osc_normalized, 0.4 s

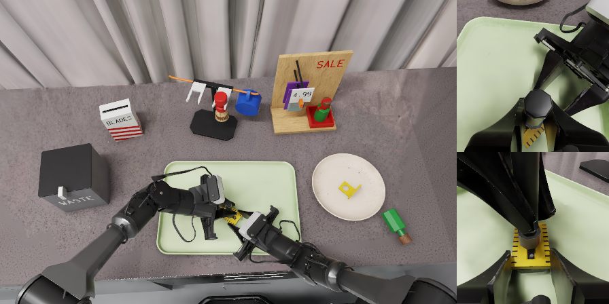R 242 -22 19, 59 68 -43, 76 -66 -1, 37. L 258 -2 59, 7 -72 -69, -100 -9 -1, 16. Camera 17 -8 848, 46 0 -89, -3 -100 -2

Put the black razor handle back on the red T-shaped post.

[-0.035, 0.019, -0.013, -0.006, 0.005, -0.249, 0.46, -0.003, -0.003, 0.000, -0.003, 0.004, 0.114, 0.97]
